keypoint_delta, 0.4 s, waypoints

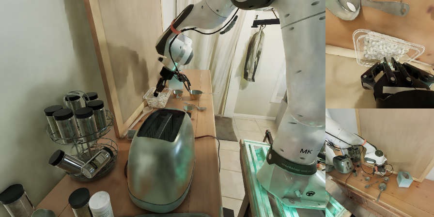R -45 351 906, -47 88 -2, 5 0 -100, 23. Camera 419, -1 44 90, 100 2 0

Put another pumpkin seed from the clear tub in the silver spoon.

R501517500499500502500500493
